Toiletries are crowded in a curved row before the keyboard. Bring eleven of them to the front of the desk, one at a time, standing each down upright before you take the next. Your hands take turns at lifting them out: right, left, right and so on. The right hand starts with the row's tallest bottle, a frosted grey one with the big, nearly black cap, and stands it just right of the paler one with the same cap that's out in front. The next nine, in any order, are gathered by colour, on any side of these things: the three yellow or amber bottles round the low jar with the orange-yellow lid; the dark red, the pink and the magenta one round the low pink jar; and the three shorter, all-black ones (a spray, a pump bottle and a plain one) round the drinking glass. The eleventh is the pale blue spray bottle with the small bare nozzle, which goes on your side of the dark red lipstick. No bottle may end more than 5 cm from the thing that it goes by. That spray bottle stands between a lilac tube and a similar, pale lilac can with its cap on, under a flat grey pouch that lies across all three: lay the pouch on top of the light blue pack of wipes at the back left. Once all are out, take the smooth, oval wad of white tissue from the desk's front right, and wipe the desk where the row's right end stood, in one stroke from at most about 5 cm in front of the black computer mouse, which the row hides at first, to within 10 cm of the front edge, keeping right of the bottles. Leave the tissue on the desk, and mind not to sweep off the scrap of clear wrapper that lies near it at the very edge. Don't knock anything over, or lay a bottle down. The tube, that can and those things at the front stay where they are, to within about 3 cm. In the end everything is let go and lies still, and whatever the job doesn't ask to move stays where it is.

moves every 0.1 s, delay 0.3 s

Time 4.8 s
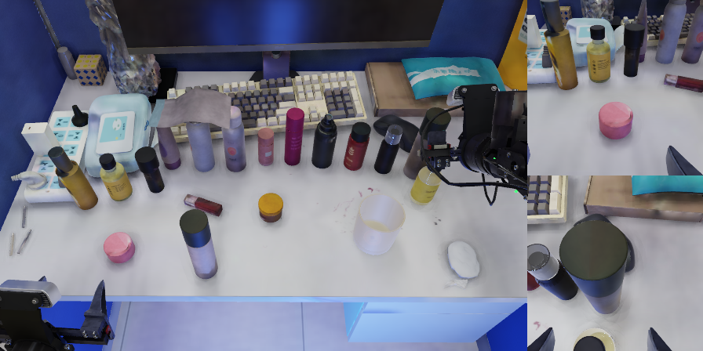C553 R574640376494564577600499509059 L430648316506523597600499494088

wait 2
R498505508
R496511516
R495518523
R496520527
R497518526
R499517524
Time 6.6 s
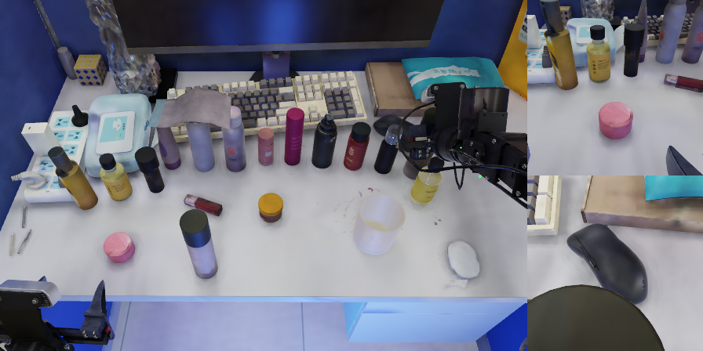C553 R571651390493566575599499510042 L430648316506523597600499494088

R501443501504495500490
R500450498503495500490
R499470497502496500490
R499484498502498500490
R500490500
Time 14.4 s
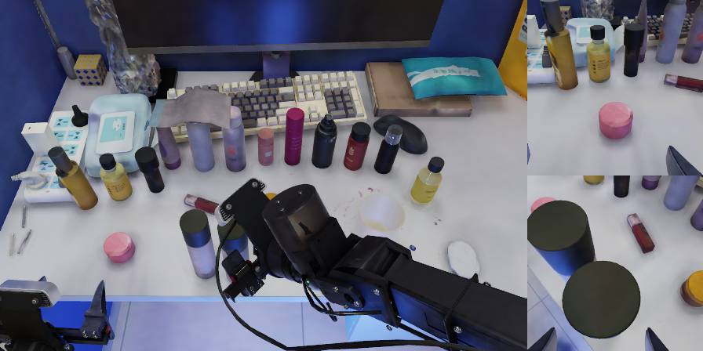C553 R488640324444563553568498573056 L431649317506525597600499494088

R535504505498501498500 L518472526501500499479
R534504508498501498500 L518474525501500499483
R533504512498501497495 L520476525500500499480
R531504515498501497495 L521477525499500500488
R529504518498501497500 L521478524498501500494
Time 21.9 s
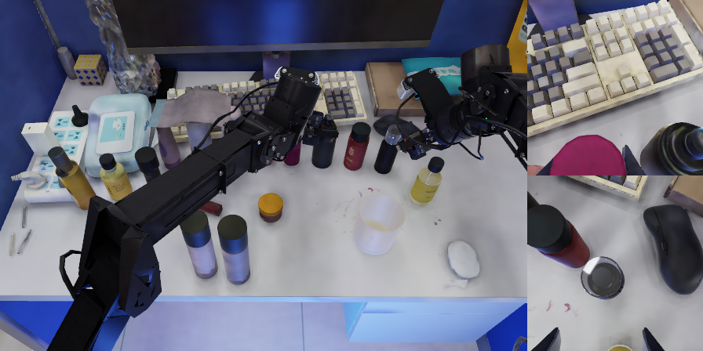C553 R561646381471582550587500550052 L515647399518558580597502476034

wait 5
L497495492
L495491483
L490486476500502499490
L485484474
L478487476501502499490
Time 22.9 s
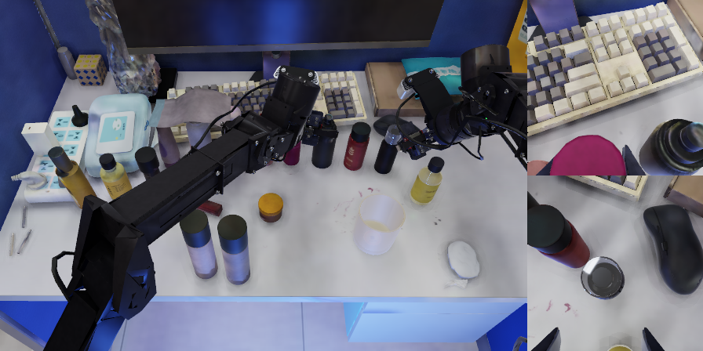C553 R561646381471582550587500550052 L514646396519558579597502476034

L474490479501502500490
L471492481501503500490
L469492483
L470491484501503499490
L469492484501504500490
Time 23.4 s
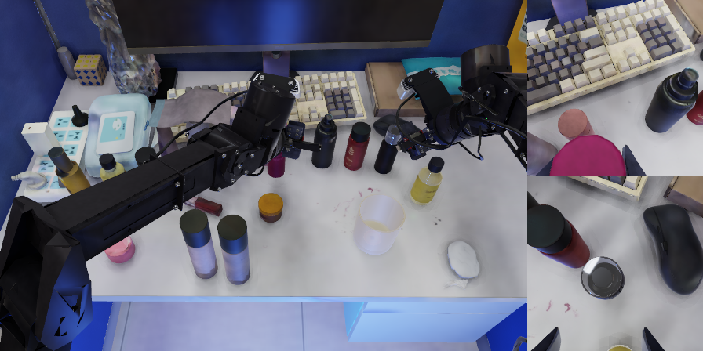C553 R561646381471582550587500550052 L502639383523557579596501472034

L469495485500504500490
L469496485500503500490
L469498485500504500490
L469498485500504500490
L468499486500504500490
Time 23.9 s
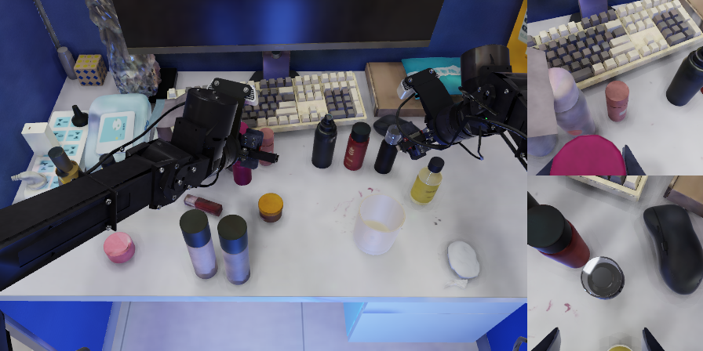C553 R561646381471582550587500550052 L488635375526557578595500468034

L469500485500504500490
L470503484499504500490
L471504483499504500490
L471507481499504500490
L472509480500504500490
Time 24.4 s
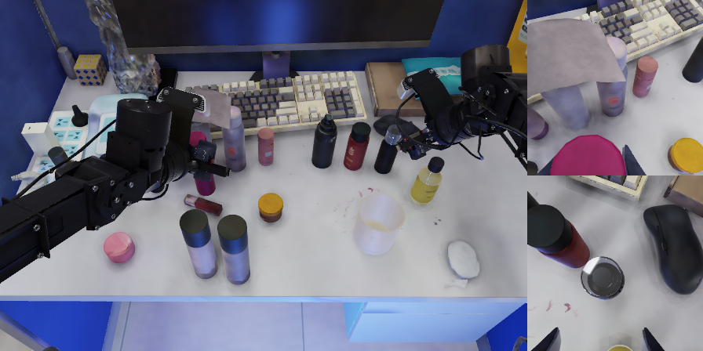C553 R561646381471582550587500550052 L472633368530556577593500463034

L475513479500504500490
L477515479500504500490
L481520479499504500490
L484524480499504500490
L490528486500503500490
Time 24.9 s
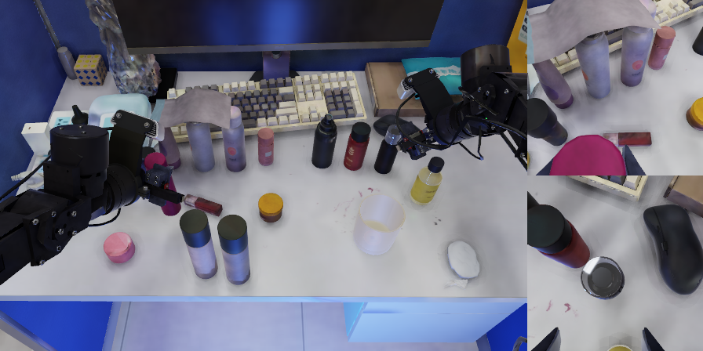C553 R561646381471582550587500550052 L457637357534556576591500460034

L495529493
L499523499
L501518501
L501511502
L501506501
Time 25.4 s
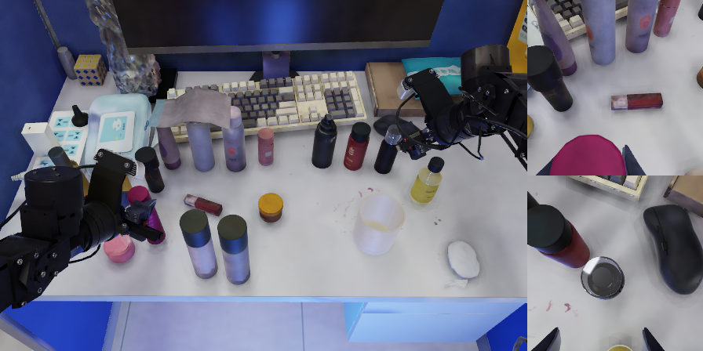C553 R561646381471582550587500550052 L452648351535556575590501457034

L501504501499501499516
L501505500498501499516
L501504500498501499513
L501506499
L499499496
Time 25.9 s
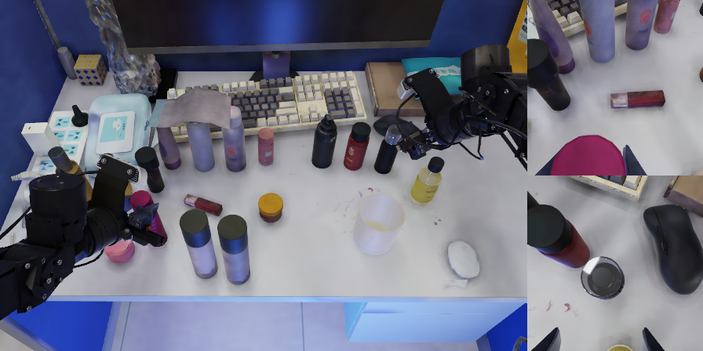C553 R561646381471582550587500550052 L453649351536555576590501457047

L497491492
L495481488
L494477486
L495479486
L496484487
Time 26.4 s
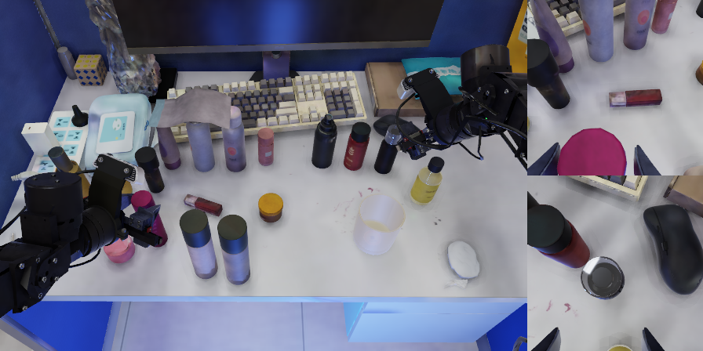C553 R561646381471582550587500550052 L451644349537555575590500456048

L498492491
L499499496
L500502498
hold
hold
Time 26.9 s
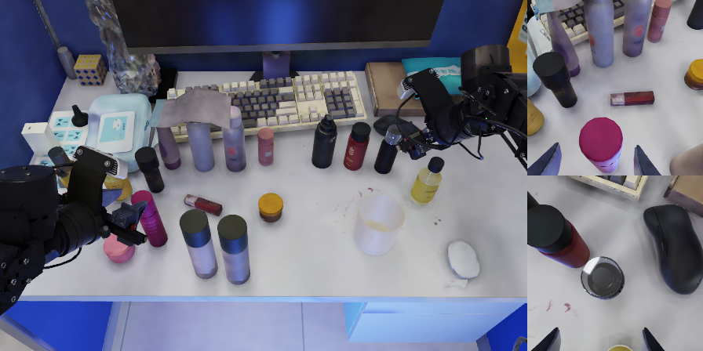C553 R561646381471582550587500550052 L450638345537555575590499456048

R497509505
R494517510499500499500
R490524515498500498500
R489527518
R490525517
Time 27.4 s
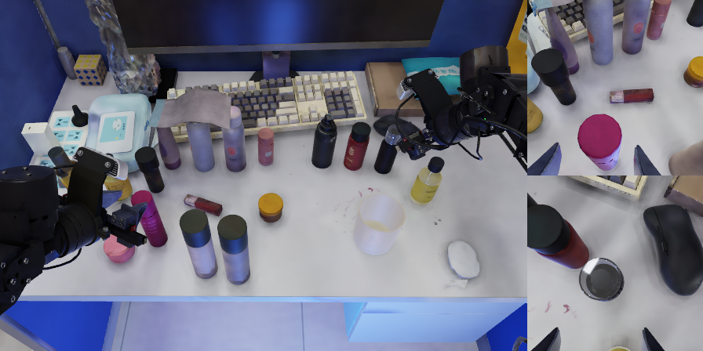C553 R560649382471582549586500550052 L450638345537556574590499456048

R493522515
R496511510
R497506508
R498506508
R498505506500501499460
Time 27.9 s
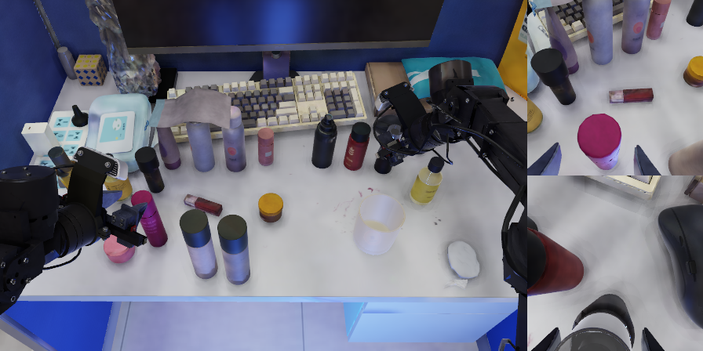C553 R556661388472584547586500551052 L450638345537556574590499456048

R499503503500501499460
R500499501500501499463
R500499501500501500466
R500492500500501500466
R500485499500501500466
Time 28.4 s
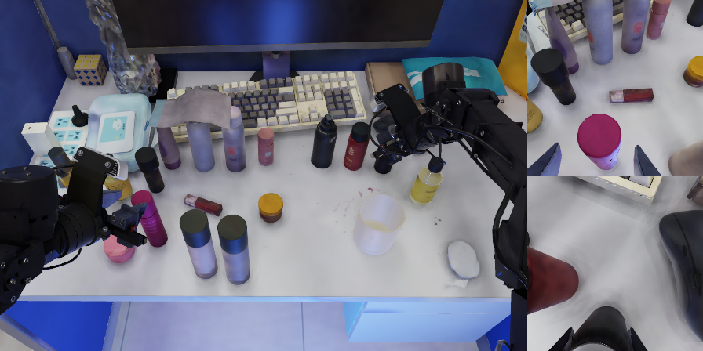C553 R555663390472584548586499551035 L450638345537556574590499456048

R499482496
R498481493
R498484495
R499489498
R500495499
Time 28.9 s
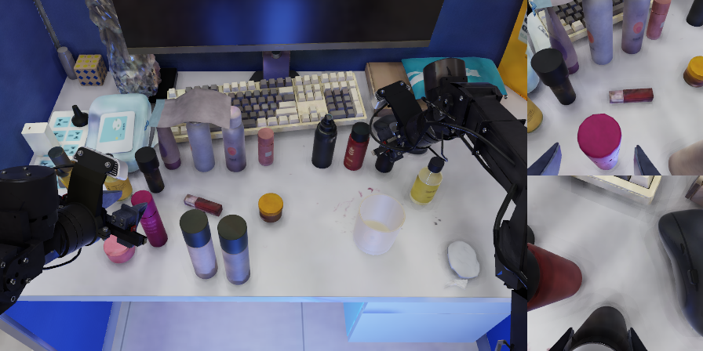C553 R555659389473584546586500550035 L450638345537556574590499456048

R501495500
R501495500
R500494501
R500495501
R500496501
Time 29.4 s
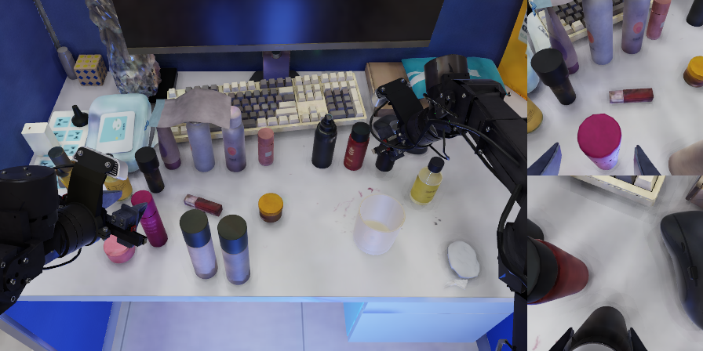C553 R555658388473584546586500550035 L450638345537556574590499456048

R500497501
hold
hold
hold
R499493492
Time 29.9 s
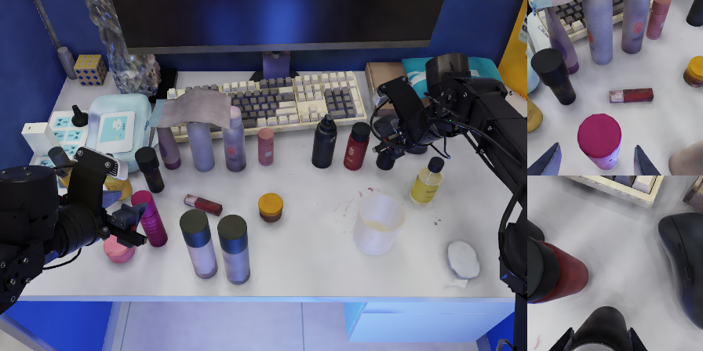C553 R555657388473584547587500550035 L450638345537556574590499456048

R497487484
R497484475
R498485470501501500490
R502490467
R505492468
R510495468
R514498468500501500490
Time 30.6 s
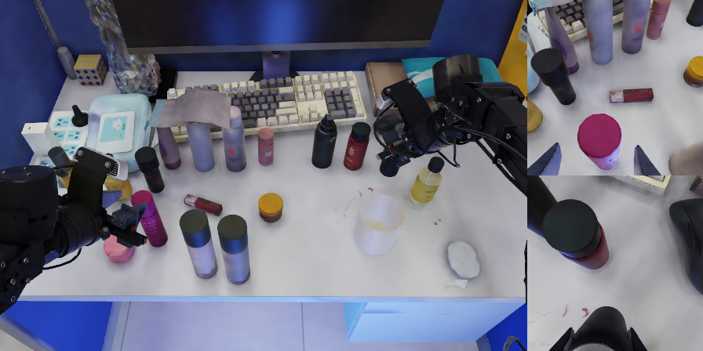C553 R554649376473584548587499549035 L450638345537556574590499456048

R517501468
R517503469500500500490
R515506468 L506495506500498500500
R512507467500500501490 L512490511500496500500
R506508466 L518487517500493500500
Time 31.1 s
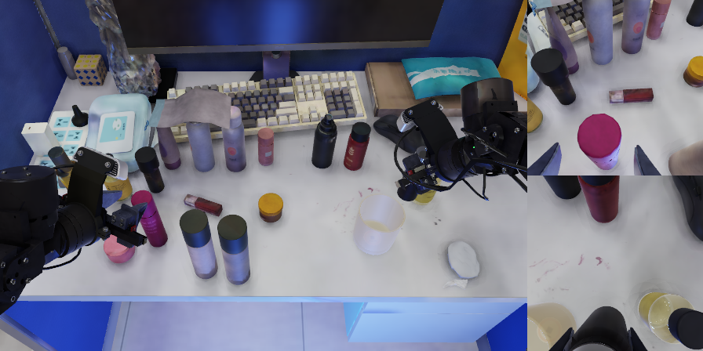C553 R561647358475584549588499547035 L450638345537556574590499456048

R501508466 L520488519500490500500
R493509466 L522490520499489500500
R489510467500500500490 L522492521499488500500
R481511471 L522497521499487500500
R477512475 L523501521500486500500
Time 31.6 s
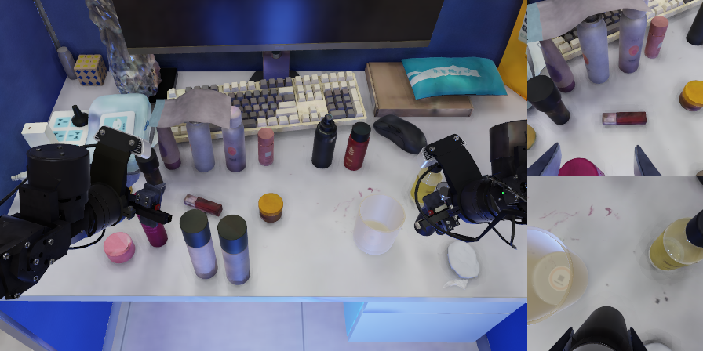C553 R562649341475583550589499546035 L461632354530556578593500464048

R474515483 L523505521500485500500
R474517489 L523506521501485500500
R483523496 L523507521501485499500
R491527499 L522508520501485499500
R498526501 L522510519501484500500
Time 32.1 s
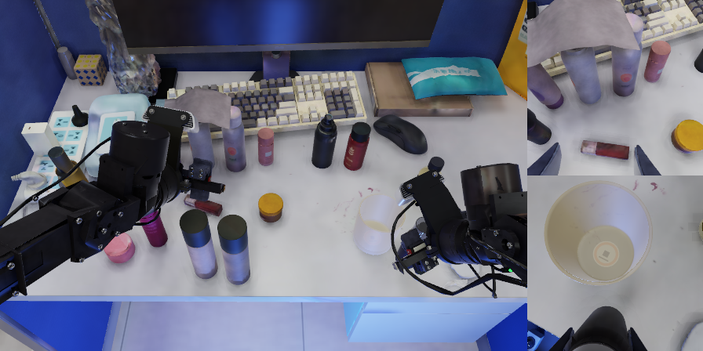C553 R550654331475583550588498547035 L474634363515557581598501481048

R499521501 L521513518501485500500
R500513502 L521515517501485500500
R500508501 L520514518501485500500
R500505500499501500515 L520513516501486501500
R500506499499501500515 L519513515500487501500
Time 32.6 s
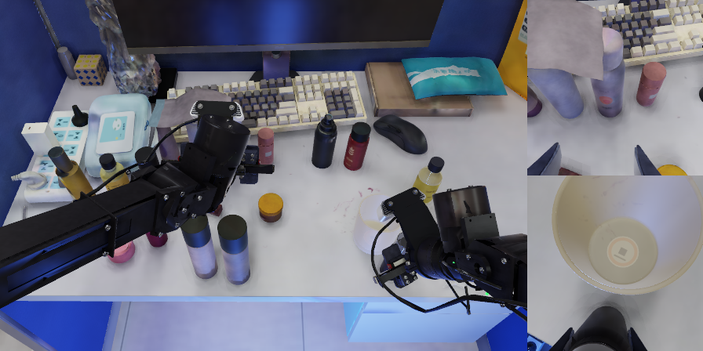C553 R549661331476583551589498546035 L485640372501557582600501499048

R501506498499500499513 L517513514500488501500
R501506497 L514512512500489501500
R503497495 L512510510501490501500
R504490492 L510508508501492502500
R505484490 L507506506501493502500
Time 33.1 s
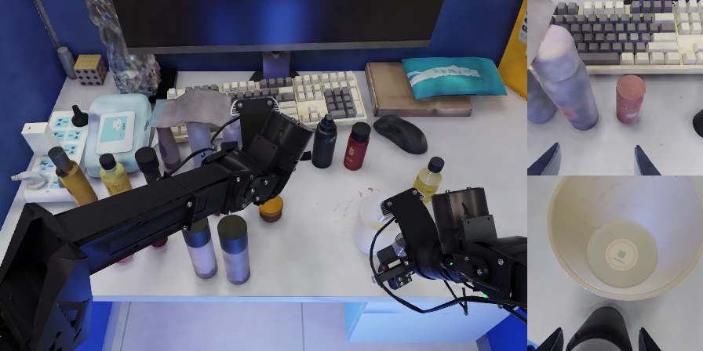C553 R549662332476582551589498545049 L497646380487557581599501515048

R505482491 L503505503501495502500
R505485491 L501503502501496502500
R504489492 L501501502501496501500
R502491493 L500500501501496501500
R501492495 L499501500501497502500
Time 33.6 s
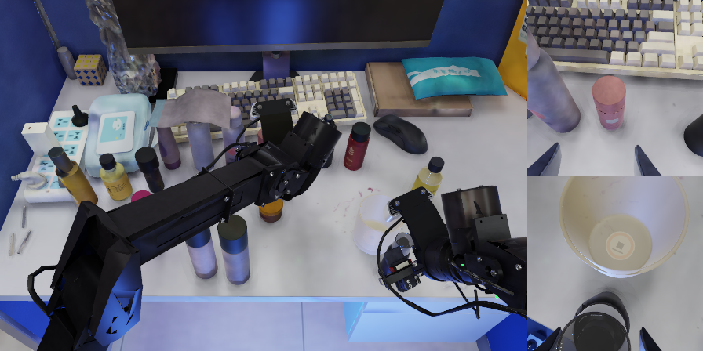C553 R551656328477583551589498545049 L502650384482557580598501521048

R501492496 L499501501501497502500
R502492495 L500501501501497502500
R502492495 L500501501501497502500
R501493496 L499500500501497502500
R500496498 L498500499501498502500
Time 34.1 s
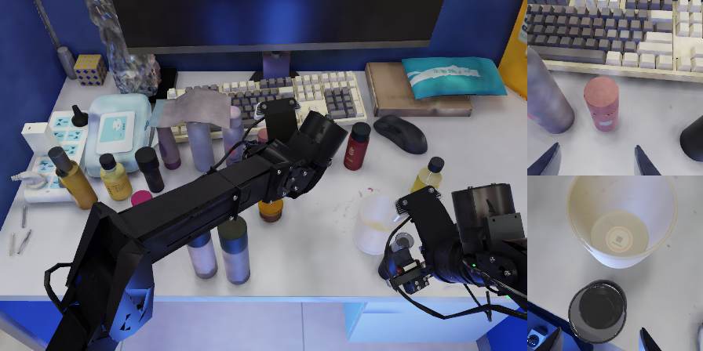C553 R552653326477583551589498545049 L503651385481557580597501523048

R500498499 L497499499501498502500
R499498499 L497498499
R499498499 L497498499
R499498499 L497498499
L498499499
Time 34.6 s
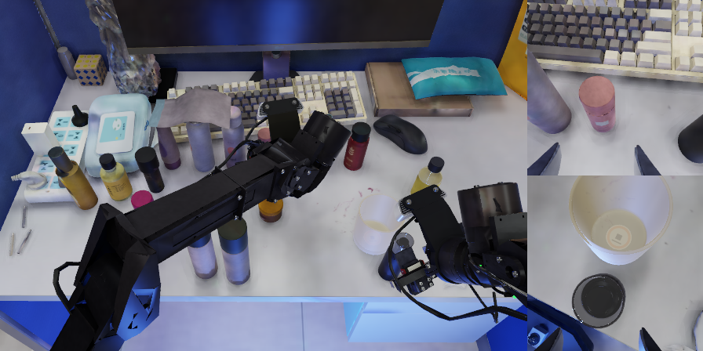C553 R552651325477583550589498545049 L504651385480557580597501524048

hold
hold
hold
L497506508500499500500
L495512517500498500500
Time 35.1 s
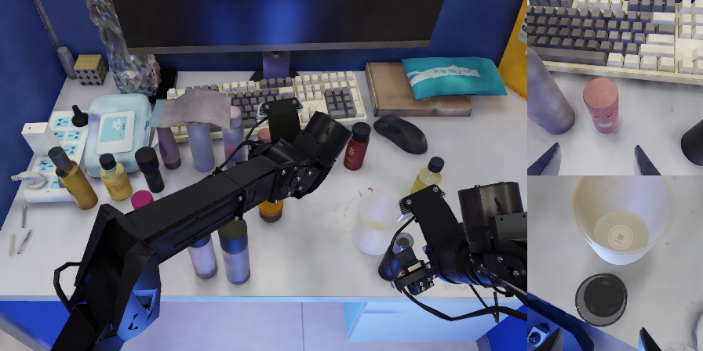C553 R552651325476583550589498545049 L503651385478556580597502525048

L491517525500496500500
L489519528499496500500
L492512518
L494510514
L498509514
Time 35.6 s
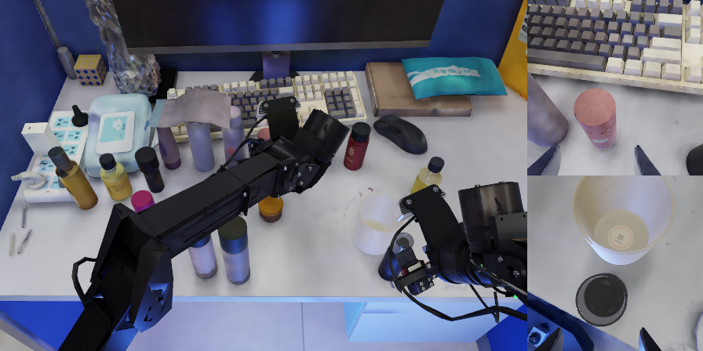C553 R552651325476583550589498545049 L501656393474555579596502530048

L497508513
L496508511
L497506511
L501504507500501499460
L501503503499501499460
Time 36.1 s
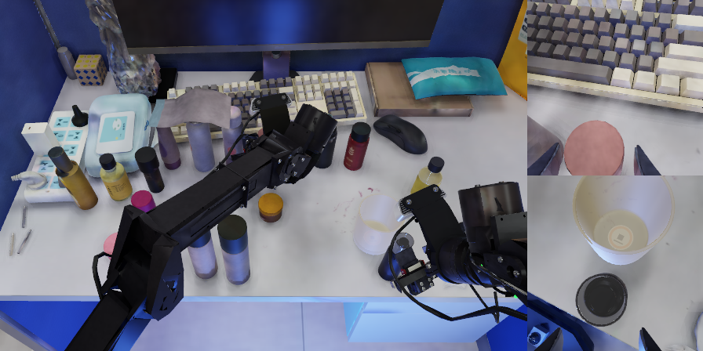C553 R552651325476583550589498545049 L498661399473555579595503531048

L501500501499501499466
L501500501499501499469
L501495500500501499470
L501489500500501499470
L502486497
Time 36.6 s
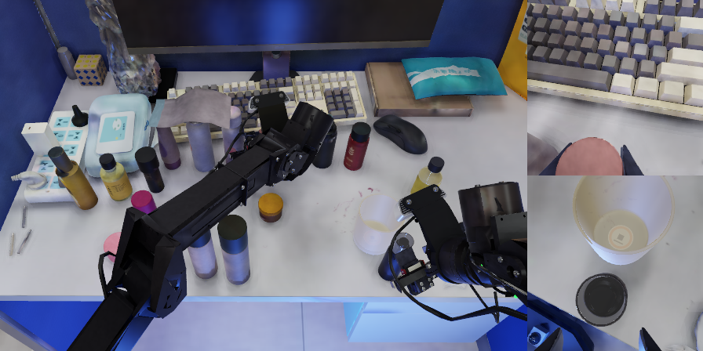C553 R552651325476583550589498545049 L498662400473556578595503531032

L502483495
L502488496
L502488498
L500491500
L500491501
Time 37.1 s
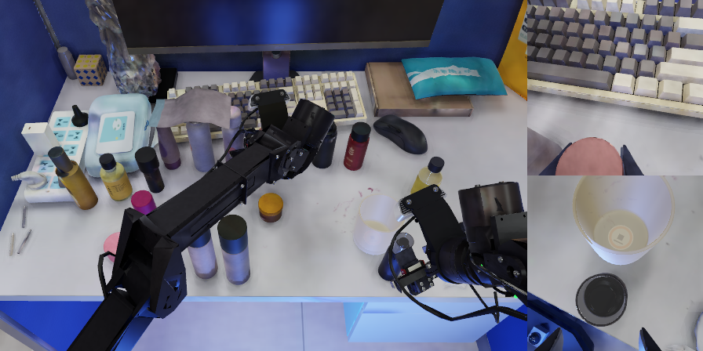C553 R552651325476583550589498545049 L498660399473557578595504530032

L500491501
L500491501
L500493501
L500495501
L500498501
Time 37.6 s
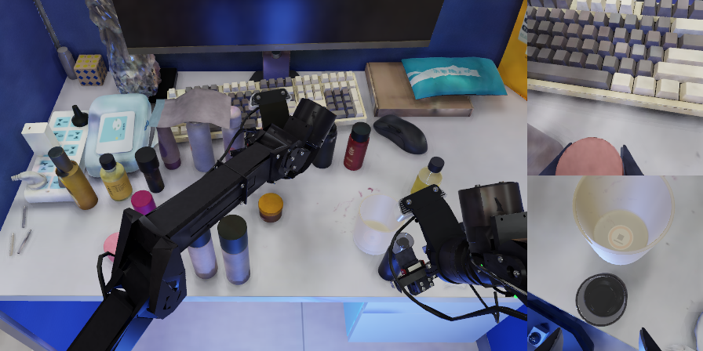C553 R552651325476583550589498545049 L498659399473557578595503530032

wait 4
L501495491
L502491482500501500490
L500486474501502500490
L497484470502503500490
L487485472
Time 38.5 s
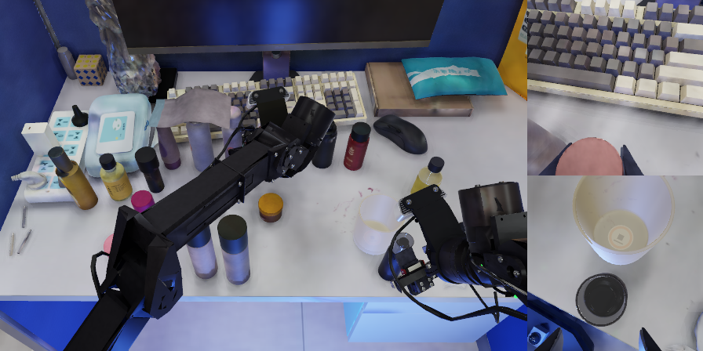C553 R552651325476583550589498545049 L498656395474557578596503529032

L480487476501502500490
L475488479
L473490481500503500490
L472491483500504500490
L472491485500504501490
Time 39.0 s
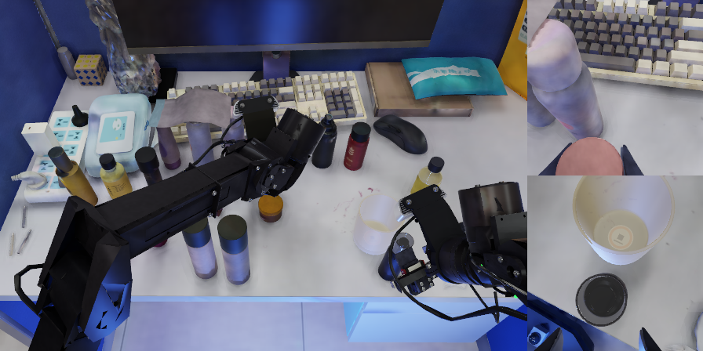C553 R552651325476583550589498545049 L489648382477556579596502526032

L471492486500504501490
L471493486500505501490
L470494488500505501490
L470494489500505501490
L470494489500505501490
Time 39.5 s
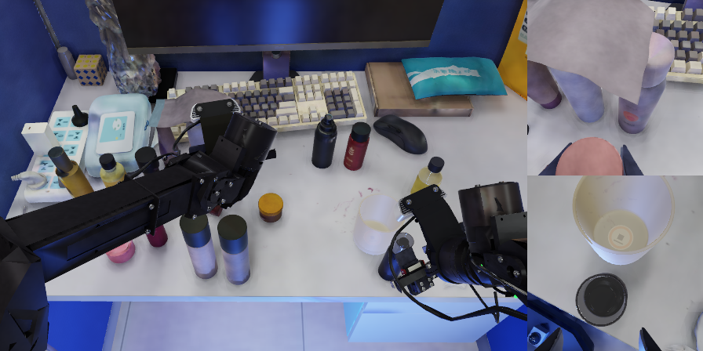C553 R552651325476583550589498545049 L476643375481556581598501522032

L470495489499505501490
L470496489499505501490
L469498489499505501490
L469500490499505501490
L470500490500505501490
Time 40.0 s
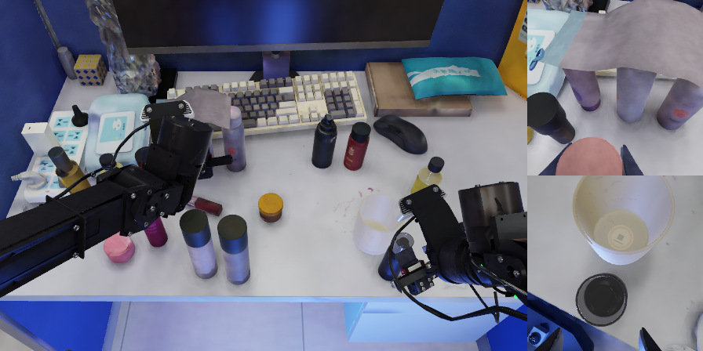C553 R552651325476583550589498545049 L458638369486556582599500516032

L470502490500505501490
L470504490499506501490
L470507490499506501490
L471510489499506500490
R499488503501499501500 L473514490499505500490
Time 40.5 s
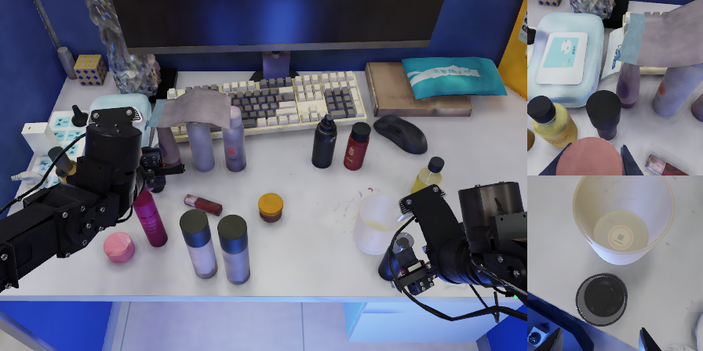C553 R552651325476583550589498545049 L443637364490556582599500512032

R498475506503499501500 L475518490500505501490
R496469513504499502500 L479524490500505501490
R496471518503498502500 L482528490500505500490
R496483526503498503507 L488532492500505500490
R496492531504498503507 L492534494501505500490
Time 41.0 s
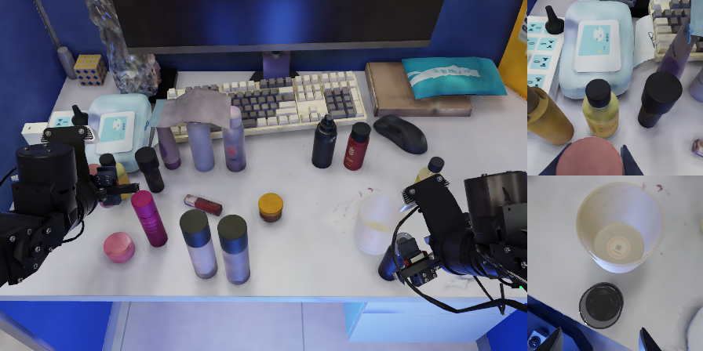C553 R551643328475581554589497546049 L428643359493556582600500508032

R496499534505498503506 L497533497501504500490
R496499538506498503500 L500532499500503500490
R496501539507497504500 L501524502
R496503538507497504500 L502518502
R496503538507497504500 L502510501
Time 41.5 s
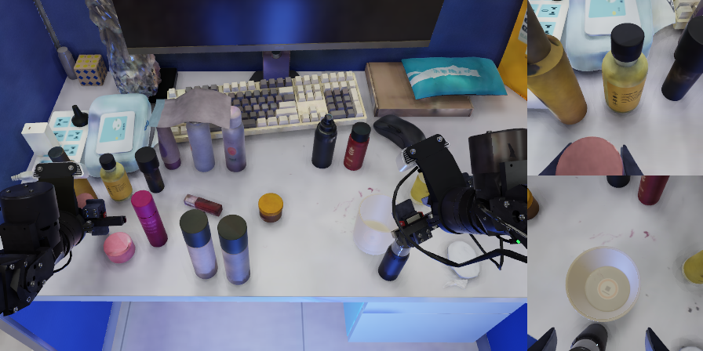C553 R550639342470576557588499548058 L423657355496557582600500505032

R496503539507497504500 L502507500
R496503538507498504500 L502505500500502500516
R496504537507498504500 L503505500500502500516
R496503535506498503500 L503506499499502500513
R497502532505498503500 L502507498
